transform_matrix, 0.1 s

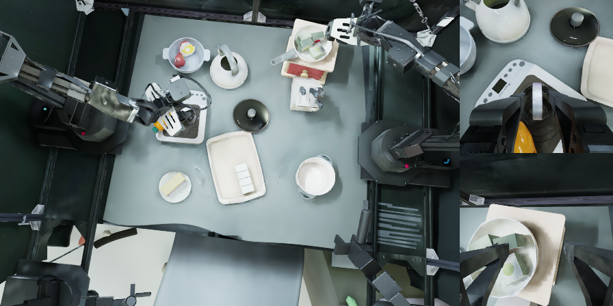R 303 -245 175, 51 23 -83, 7 -97 -23, 62. L 48 182 108, 35 -47 -81, -80 -60 0, 28. Camera -262 24 1056, 20 1 -98, 10 -99 1
right matrix: 0.857 0.072 0.511 0.303 -0.055 -0.972 0.230 -0.245 0.513 -0.225 -0.829 0.175; gripper: 0.062
left matrix: 0.481 -0.803 0.350 0.048 -0.650 -0.595 -0.473 0.182 0.589 0.000 -0.808 0.108; gripper: 0.028

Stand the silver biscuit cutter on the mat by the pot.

right matrix: 0.856 0.073 0.512 0.303 -0.055 -0.971 0.231 -0.245 0.514 -0.226 -0.828 0.175
left matrix: 0.482 -0.803 0.351 0.048 -0.653 -0.596 -0.468 0.184 0.584 -0.004 -0.811 0.104; gripper: 0.000
